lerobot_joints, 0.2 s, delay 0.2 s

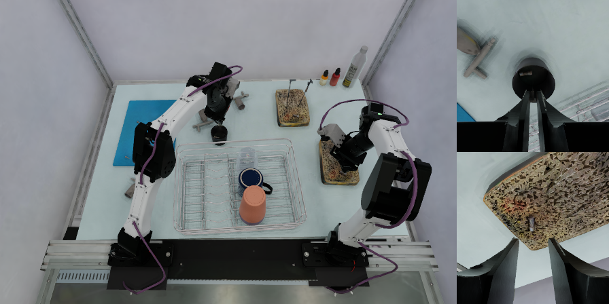R joints -16 95 68 -60 -15 -73, 284 -376 80, 13 23 -96, 84 -54 -1, 34. L joints -28 133 126 -57 0 0, 461 58 107, 37 -20 -91, -47 -88 0, 6. Camera -177 1 952, 51 3 -86, 1 -100 -3
{"right_j1.pos": -16.1, "right_j2.pos": 95.0, "right_j3.pos": 68.2, "right_j4.pos": -60.0, "right_j5.pos": -14.9, "right_j6.pos": -72.8, "right_grip.pos": 39, "left_j1.pos": -28.0, "left_j2.pos": 133.1, "left_j3.pos": 125.8, "left_j4.pos": -57.5, "left_j5.pos": -0.2, "left_j6.pos": -0.1, "left_grip.pos": 7}

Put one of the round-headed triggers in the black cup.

{"right_j1.pos": -16.6, "right_j2.pos": 94.6, "right_j3.pos": 68.4, "right_j4.pos": -61.0, "right_j5.pos": -15.0, "right_j6.pos": -73.8, "right_grip.pos": 40, "left_j1.pos": -27.9, "left_j2.pos": 132.8, "left_j3.pos": 125.5, "left_j4.pos": -57.8, "left_j5.pos": -0.1, "left_j6.pos": 0.0, "left_grip.pos": 0}
